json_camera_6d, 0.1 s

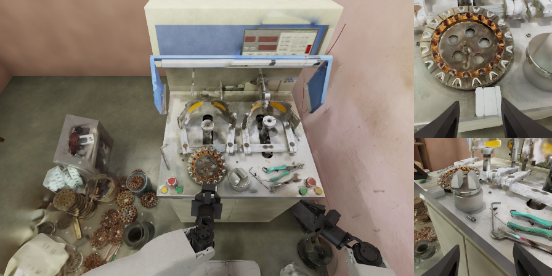R 321 247 717, -69 -50 53, 71 -61 35, 53. L 6 205 764, 9 -41 91, 99 11 -5, 41. Base. Head 0 58. Camera 831, 0 -53 -85
{"right": {"position": [0.321, 0.247, 0.717], "rotation": [-0.147, -0.619, -0.772, 0.710, -0.609, 0.354], "gripper": 0.053}, "left": {"position": [0.006, 0.205, 0.764], "rotation": [0.076, -0.906, -0.417, 0.993, 0.108, -0.053], "gripper": 0.041}, "base": [0.000, 0.000, 0.000], "head": [0.000, 1.010]}

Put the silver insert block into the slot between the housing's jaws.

{"right": {"position": [0.321, 0.247, 0.717], "rotation": [-0.147, -0.618, -0.772, 0.710, -0.609, 0.353], "gripper": 0.054}, "left": {"position": [0.015, 0.228, 0.768], "rotation": [0.063, -0.918, -0.392, 0.993, 0.097, -0.067], "gripper": 0.042}, "base": [0.000, 0.000, 0.001], "head": [0.000, 1.011]}
